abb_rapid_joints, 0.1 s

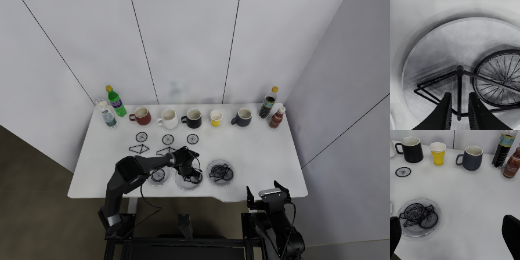R joints 2 -1 -30 2 63 -9, 102 -285 273, 88 12 -47, 17 -98 8, 100. L joints -52 119 -73 1 50 -31, 227 14 28, -5 1 -100, -39 -92 1, 15. Camera -122 -43 1077, 51 1 -86, 1 -100 -1
T_ROB_R: MoveAbsJ [2.3,-1.0,-29.8,2.4,63.4,-8.6], vmax, fine, tool0;
T_ROB_R: g_MoveTo 99.8;
T_ROB_L: MoveAbsJ [-51.7,118.6,-73.2,1.4,50.5,-31.2], vmax, fine, tool0;
T_ROB_L: g_MoveTo 15.2;

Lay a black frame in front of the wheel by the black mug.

T_ROB_L: MoveAbsJ [-51.7,119.6,-73.1,2.2,49.1,-31.4], vmax, fine, tool0;
T_ROB_L: g_MoveTo 14.3;
